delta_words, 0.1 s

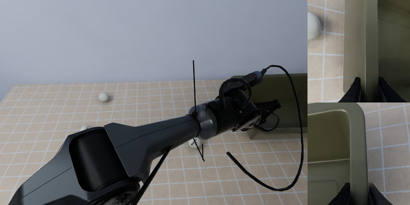R 539 418 427, -17 78 60, 98 20 2, 14. L 264 413 338, 52 71 47, 79 -61 3, 13. Camera 537, -1 71 70, 100 2 0

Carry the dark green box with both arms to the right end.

R right 18 down 14 near 4 tipaway 1 close 14 L right 18 down 14 near 6 tipaway 1 close 13
